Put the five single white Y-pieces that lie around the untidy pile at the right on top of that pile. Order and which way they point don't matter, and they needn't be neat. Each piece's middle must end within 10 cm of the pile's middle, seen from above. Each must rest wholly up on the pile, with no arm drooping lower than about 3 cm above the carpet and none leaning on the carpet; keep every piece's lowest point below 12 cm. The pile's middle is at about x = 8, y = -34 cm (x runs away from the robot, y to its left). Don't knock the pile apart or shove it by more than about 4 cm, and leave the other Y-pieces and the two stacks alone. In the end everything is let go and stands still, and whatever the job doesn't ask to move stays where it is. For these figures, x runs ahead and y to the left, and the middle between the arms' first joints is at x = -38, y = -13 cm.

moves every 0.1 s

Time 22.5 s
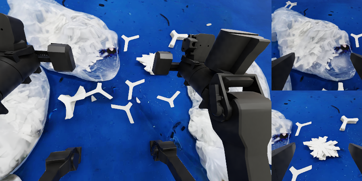C573 R546579303496564577600500506086 L448579299495562578600501506086

R510516503495505501500
R536558506483517505500
R567607499470532510500
R584638475461543514500
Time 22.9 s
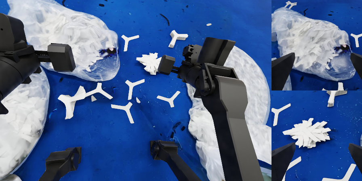C573 R564608302510583554597505475086 L448579299495562578600501506086

R551587475475528509500
R543577459477528509500
R539579447476531511500
R531571445478528510500
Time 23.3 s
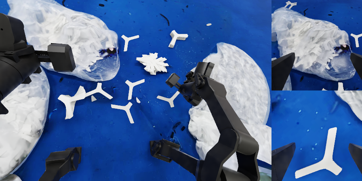C573 R583642284513598515576500435086 L448579299495562578600501506086

R511527475491512504500
R502503497
R500499502
hold
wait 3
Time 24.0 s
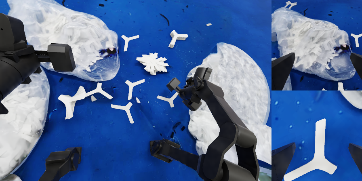C573 R585646281512599510572499431086 L448579299495562578600501506086

R500502500500500500460
R500504501500500500460
R500505501500500500460
R500505501500501500478
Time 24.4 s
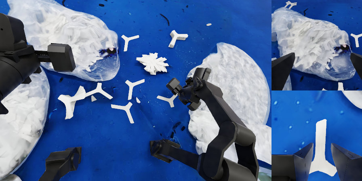C573 R585647281512599511572499431028 L448579299495562578600501506086

R500504500
R500504500
R500504501
R500505501
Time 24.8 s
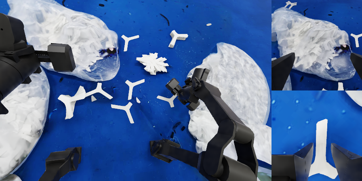C573 R585649281512599510572499431028 L448579299495562578600501506086

R500505501
R500505500
R501504500
R501504501500501501500
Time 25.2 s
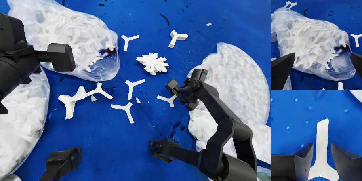C573 R585651281512599510572499431028 L448579299495562578600501506086

R500502501
hold
hold
hold
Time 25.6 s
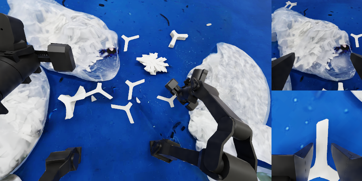C573 R585651281511599510572499430028 L448579299495562578600501506086

R500500500500500500472
R500500500500500500472
R501500500500500499482
R500501499500500500483
R500501500500500500483
R501489500
